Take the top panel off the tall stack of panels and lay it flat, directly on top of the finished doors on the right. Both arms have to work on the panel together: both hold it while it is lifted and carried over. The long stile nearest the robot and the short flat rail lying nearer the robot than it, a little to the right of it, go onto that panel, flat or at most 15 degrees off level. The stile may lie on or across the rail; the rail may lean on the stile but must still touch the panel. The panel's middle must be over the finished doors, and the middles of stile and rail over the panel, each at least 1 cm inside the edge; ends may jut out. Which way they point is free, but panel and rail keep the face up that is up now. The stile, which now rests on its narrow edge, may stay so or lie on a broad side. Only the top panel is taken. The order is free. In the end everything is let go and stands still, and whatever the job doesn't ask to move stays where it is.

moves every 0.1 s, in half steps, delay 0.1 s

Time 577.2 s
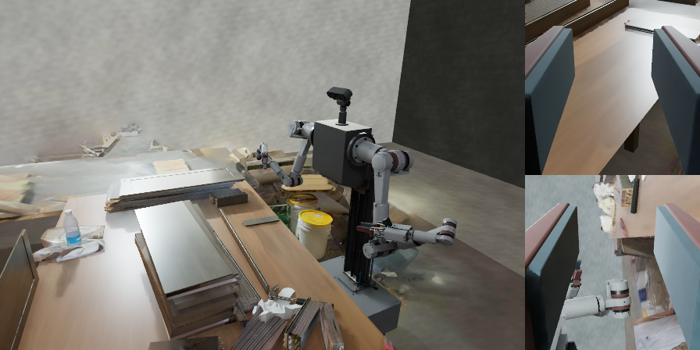C521 R503683765502515401500599515030e545719788 L601683566423516562563500578030e639719581 E500535

B510517509
B510517509
B510517509
B510516508
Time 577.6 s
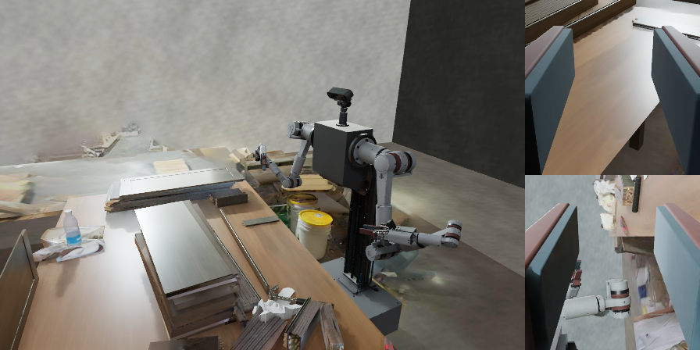C521 R502683758503515401500599515030e543719782 L603683560422516561562500579030e640719577 E500535

B510516508
B510516509
B510516509
B511516509
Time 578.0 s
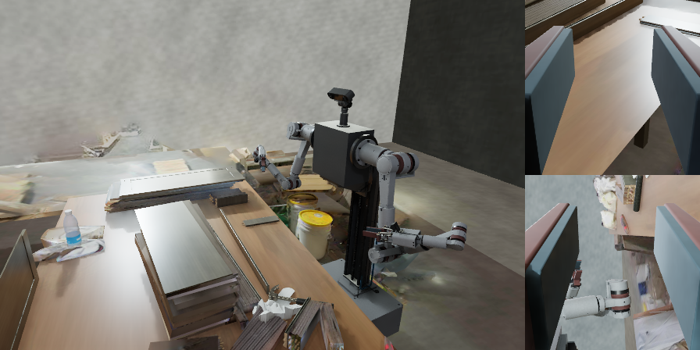C521 R500683752505515401499599515030e541719776 L604683555421516560560500580030e642719573 E500535

B508512506
B506508504
hold
hold
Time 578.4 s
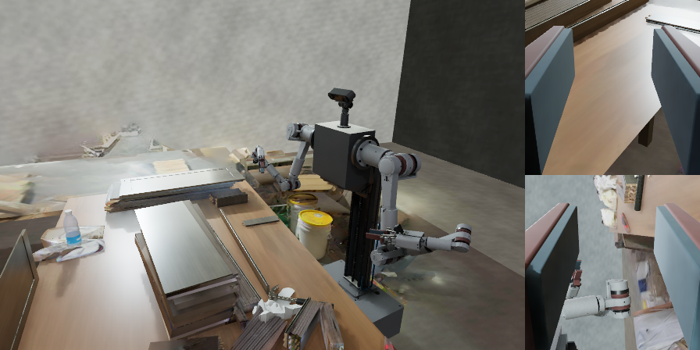C521 R499683746506515401499599515030e539719771 L606683551421516559559500580030e643719569 E500535

hold
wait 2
R489496496502502501500 L490496490499498502500
R478492490 L479492480496498503500
R456488480503504499500 L460486457492496502500
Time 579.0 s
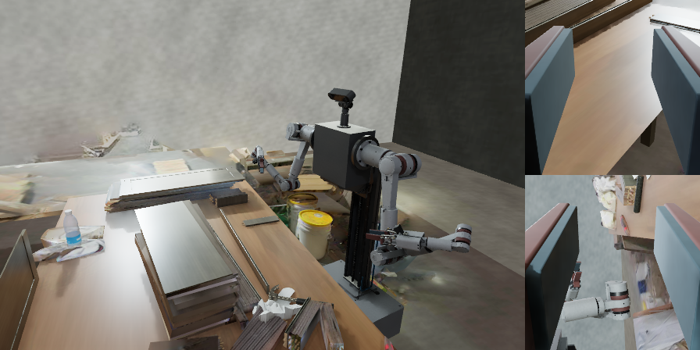C521 R498683746506516401499599516030e538719771 L605683550420517558559500581030e641718567 E500535

R436484472504506497500 L444482440487496502500
R421478461505508498500 L429476427485494503500
R409474457505508498500 L418472416485492503500e408454436
R408474452505508498500 L412472420482494504500e408450443
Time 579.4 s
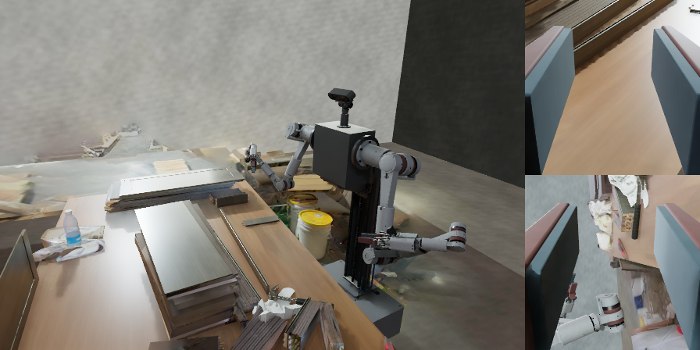C521 R483680738500519402502598519030e529717769 L592679536417521552554508583030e629713557 E500535

R409476446507508499500 L405470423481494506500
R411476438505508498500 L402472428483494502500
R411476433505508498500 L400474434483494502500
R414478428505508498500 L396478441483494502500
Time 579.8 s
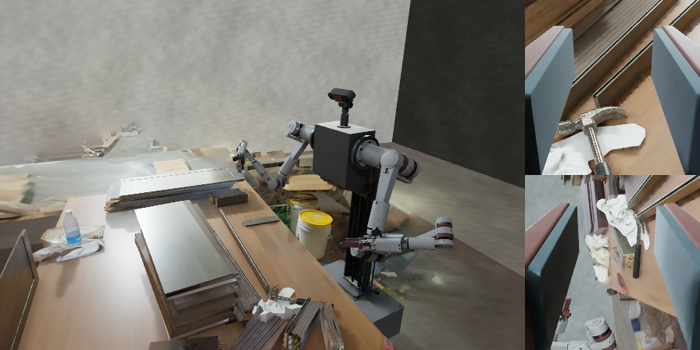C521 R462675726494524403505597523030e517713764 L571674518414526544549522584030e614704548 E500535

R416478424504508500500 L394480444483494502500
R419480419505508498500 L391480449481494501500e456470489
R424480415505508498500 L388482455481494501500e455470491
R426480409507510499500 L385480460481496501500
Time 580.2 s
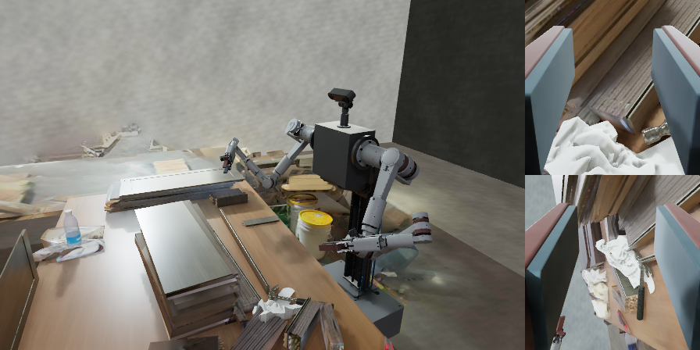C521 R443671710487528405508596527030e508709756 L547670505411530534544534583030e606698545 E500535

R429482404505510498500 L385482464480496498500
R433482402505508498500 L383484468479494500500
R435484398505510498500 L381486471479494500500
R439484396505512498500 L380486477479494497500
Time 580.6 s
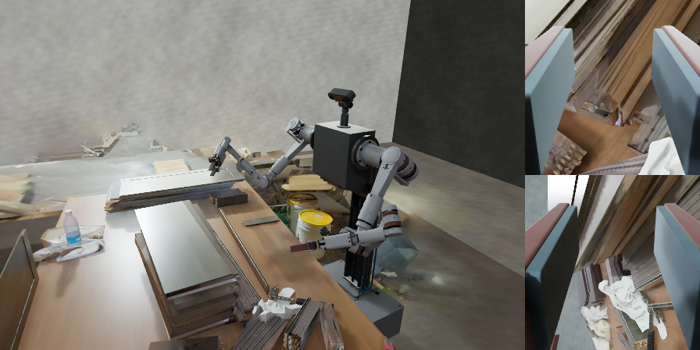C521 R427668689479533408512594531030e501703746 L522667496409535525539547579030e598693544 E500535

R443488391505510498500 L379486479477494496500
R444488390507510499500 L379488484474496497500
R445488388508512498500 L381490485472496496500
R448490387508514498500 L381492487473494495500
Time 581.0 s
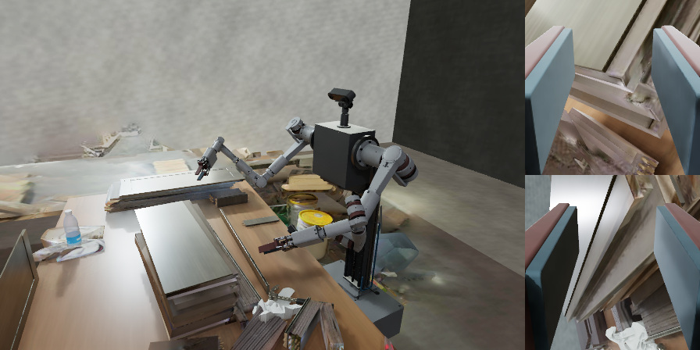C521 R411666663470539413518592535030e497697731 L492664490409541511536562569030e589686544 E500535

R449492385507514499500 L382494490472494494500
R448496387507516499500 L386498492469494494500
R448500387508516498500 L388500491468494492500
R447506389508516498500 L396508493466494488500
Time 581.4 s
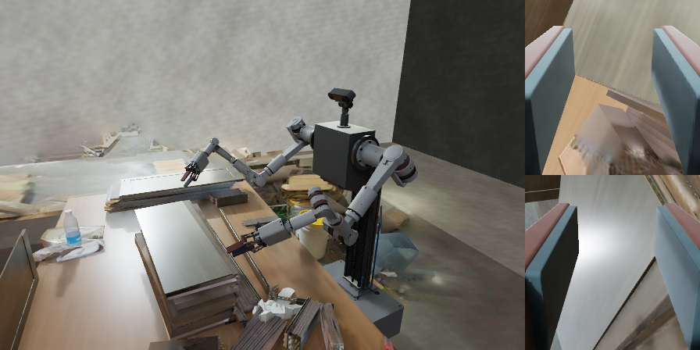C521 R400666642460544420524590537030e495690719 L470664487411545497536574557030e582681545 E500535

R443508391508520498500 L400510491463494489500
R441516392508520498500 L410516489464494487500
R440518394508518498500 L420520488463492484500
R446520411508516498500 L432522490467494484500
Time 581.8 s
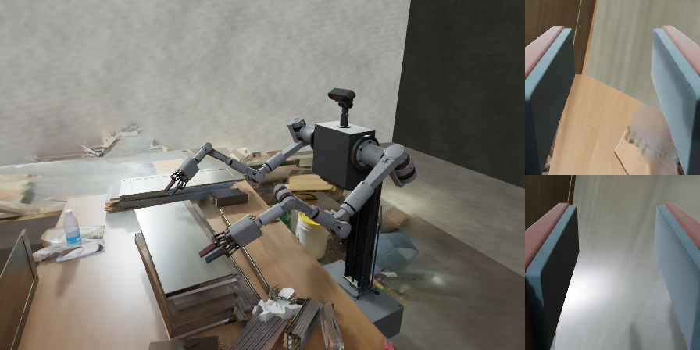C521 R385669619449550430532587539030e493679707 L449667483416550478541584537030e575673547 E500535

R455518425507516499500 L447520493474496486500e481468497
R469512449505512498500 L464514494482498490500e489478494
R482508467503506499500 L480510496488498493500
R491504484 L490504497495498497500
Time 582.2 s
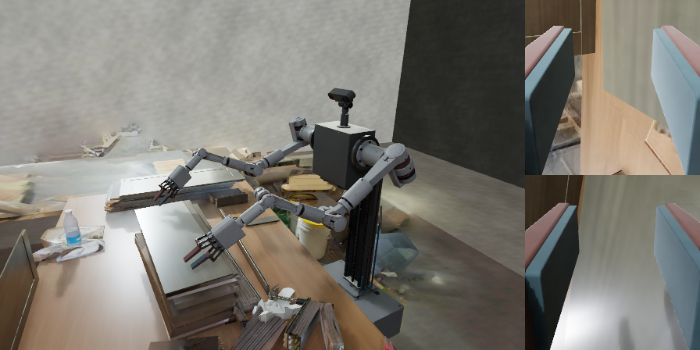C521 R377673605443553438537585539030e490667700 L439671481422553466547585523030e571668548 E500535

R500500496
hold
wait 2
R500506500 L500506500
R500510500 L501512498
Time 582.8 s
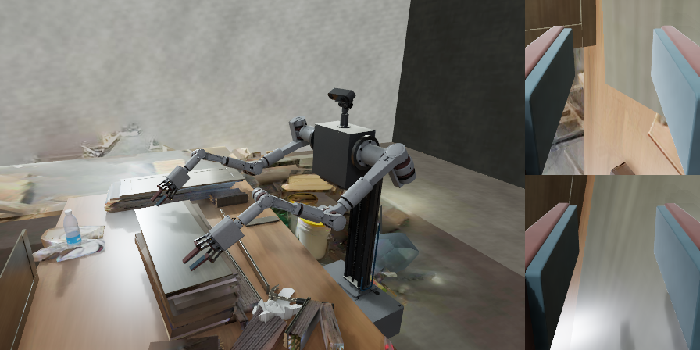C521 R376673603442553438537585539030e489666699 L439671481422553465548585522030e571667548 E500535

R501518498 L501522498
R501526498 L501530498
R501526498 L503530499
R501524498 L502528501
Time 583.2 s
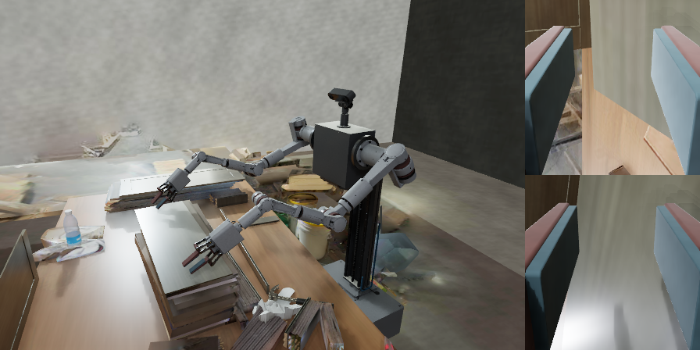C521 R376677603442553438537585538030e490667700 L438675481422552465547585522030e571669548 E500535

R505518503 L505520503
R512514507 L510510503
R524512511 L518508508
R533508516 L526506514
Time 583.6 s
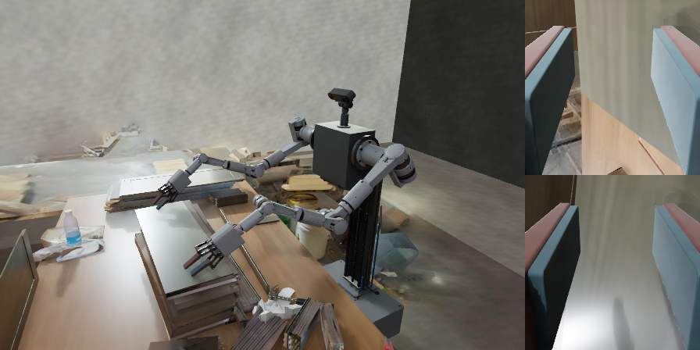C521 R377677604441551438535586537029e492671700 L439677482421551465547586521030e573672549 E500535

R540508519 L533508518
R545508522 L538506518
R545510522 L540506519
R546510521e521540520 L540508519
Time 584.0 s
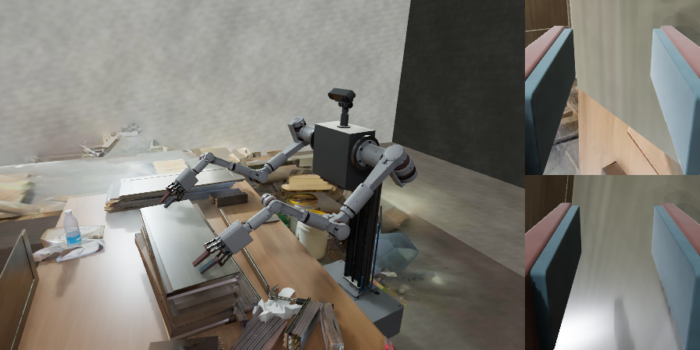C521 R385677609441551438535586537028e497679701 L447677485422551465547586521030e577679551 E500535

R549512522e517540523 L540506519
R548512524 L539506521e530534500
R545508522 L539504521e530530500
R543506521 L538502518
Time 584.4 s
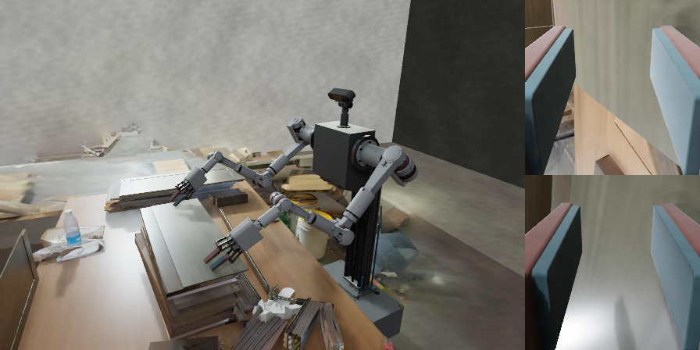C521 R395677614440551438535586536028e502687705 L455677490421551465546586521030e581686552 E500535

R536494517 L531490515
R529480514e498508512 L526478512
R533472515496498503500e502518522 L528472515497500505500
R535466519493498510500 L533464518493500512500
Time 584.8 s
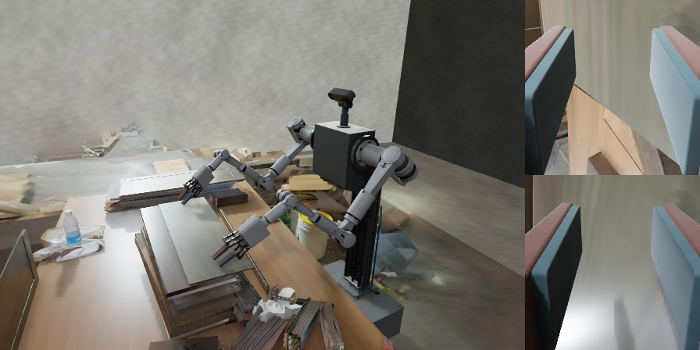C521 R405676618442551437536586537029e508693708 L462674494421550465546586521029e586692555 E500535

R553474529484500516500 L555478528491500520500
R572484535477500522500 L571488537486500529500
R590504545472500526500 L587506545485500535500
R598514549469500528500e634600610 L599516552483500539500e649602582
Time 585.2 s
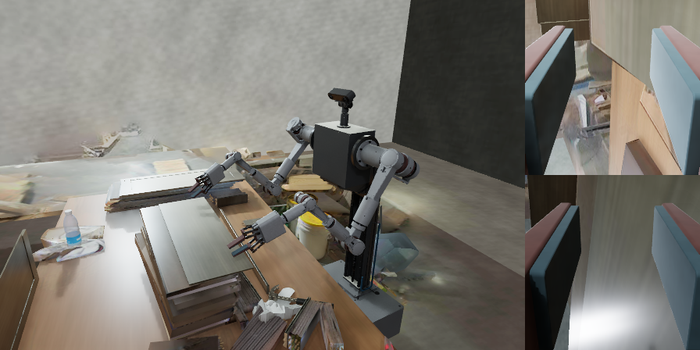C521 R416670624435533431523594524029e520705716 L474669500413532462529595513029e599704562 E500535

R588534544473500524500e621578616 L588530544486500533500e647580578
R572546539480500521500 L570544538488502526500
R546552525486500513500 L546552525492500518500
R526556514491500509500 L527552513496498511500
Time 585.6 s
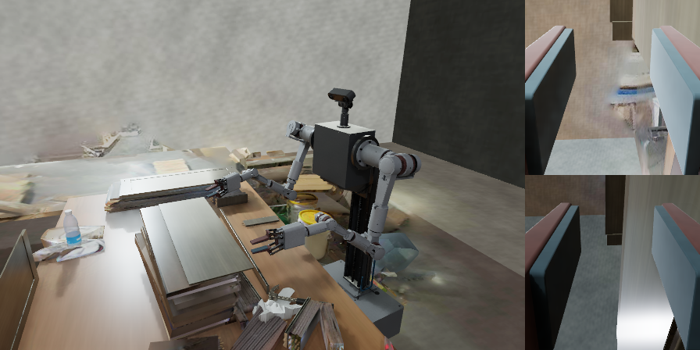C521 R433675632431506427505600504029e543720737 L491673509408504460503600502029e626720578 E500535

R514538508494500506500 L514542508497500505500
R505530503 L505528503e526504503
R502516501 L503516499
hold
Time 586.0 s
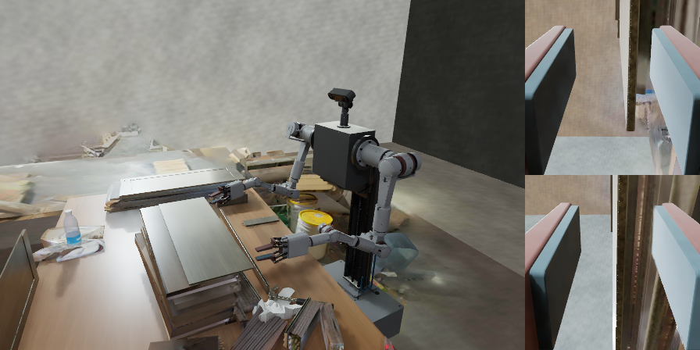C521 R435683634431501427501600500029e548722746 L494681510408500460499600500029e634722584 E500535

hold
hold
R496500498500502500493 L493500496500502500493
R494502494500504500493 L488502493500504500493
R485502490500504500495 L475504487500504500495
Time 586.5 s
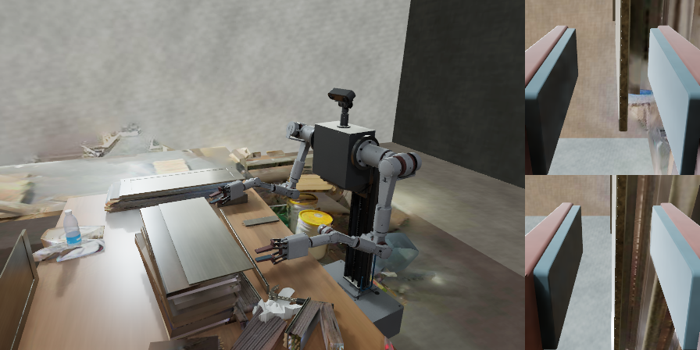C521 R435683633431501428501600501025e548722746 L493682509408500461500600500026e635722581 E500535

R480502487500506500500 L467502482500506500500
R470500484 L461500479
R464500478498504499500 L456500476499504502500
R464500482 L458500481e476486464
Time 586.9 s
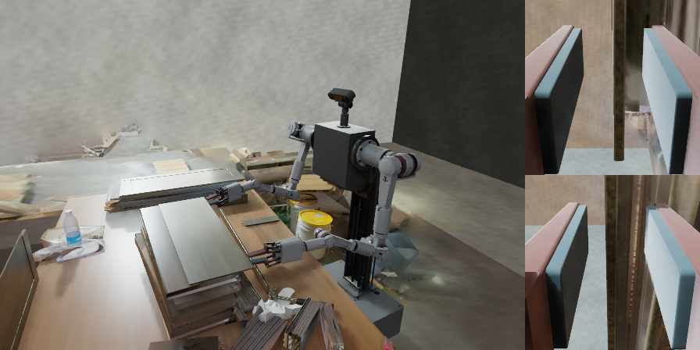C521 R428684630428501431501600501023e547721739 L484682505406499465499600500023e631720573 E500535

R468500483 L466500483
R474498488 L476498489
R483498493 L484498491
R492500498500500500478 L493498496500500500477
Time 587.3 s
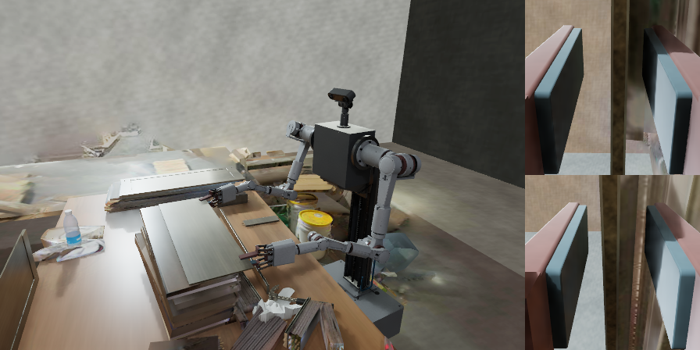C521 R423684627427501431501600500023e543720736 L479683502406499465499600500023e627718569 E500535

R498498499500500500478 L497498501500500500477
R500500500500500500490 L499500502500500500489
hold
hold
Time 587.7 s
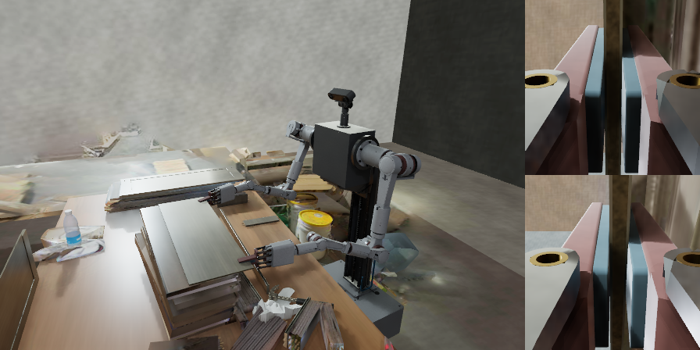C521 R423683627427500431500600500005e542720736 L479683502406500465500600500005e626718568 E500535

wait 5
R500494500 L500494500
R500490500 L501490498
R500480500 L500478500
R500468500 L500468500
R501450498 L500450500
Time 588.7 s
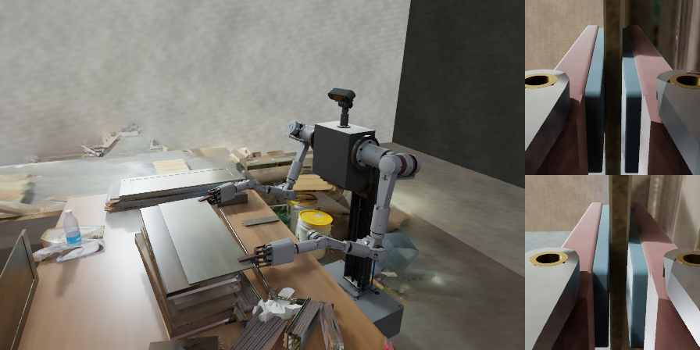C521 R423682627427501431501600501005e541719735 L479681502406501465501600501005e625717568 E500535

R501438498 L500436500
R500436500 L500432500
R500440500 L500438500
R500456500 L500454500
